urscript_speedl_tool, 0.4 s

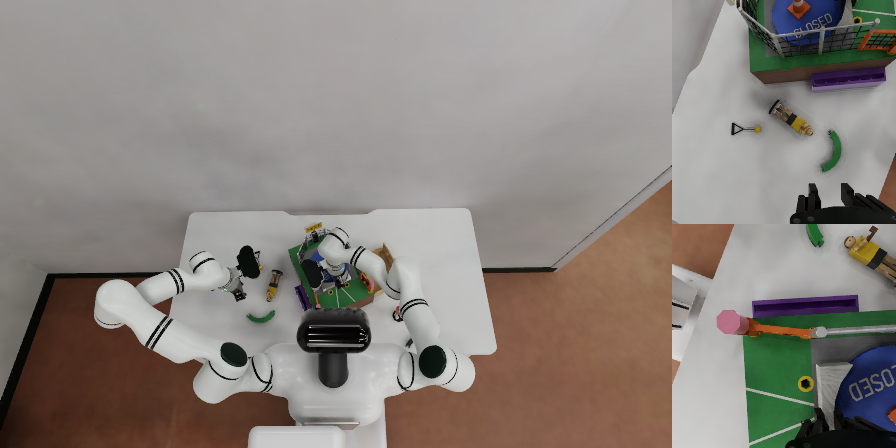R -28 1310 479, 0 100 0, -42 0 91, 11. L -331 1188 412, 0 98 18, 37 16 -92, 29. Camera 1441, -2 88 48, 100 2 0

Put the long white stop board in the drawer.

speedl(in_tool([0.000, -0.001, -0.011, 0.00, -0.01, -0.01]), a=5) # right
rq_move(255) # right
speedl(in_tool([0.000, 0.000, 0.000, 0.00, 0.00, 0.00]), a=5) # left
rq_move(126) # left
